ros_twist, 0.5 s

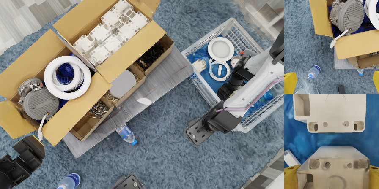R 16 -469 68, -33 0 -94, 3 100 -1, 74. L 276 275 560, 47 1 -88, -1 -100 -2, 94. Camera 148 -3 996, 15 -11 -98, -61 -79 0

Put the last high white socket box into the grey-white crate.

right_twist: {linear: {x: -0.001, y: -0.001, z: 0.000}, angular: {x: -0.01, y: 0.01, z: 0.00}}
right_gripper: {position: 0.033}
left_twist: {linear: {x: 0.000, y: 0.000, z: 0.000}, angular: {x: 0.00, y: 0.00, z: 0.00}}
left_gripper: {position: 0.094}
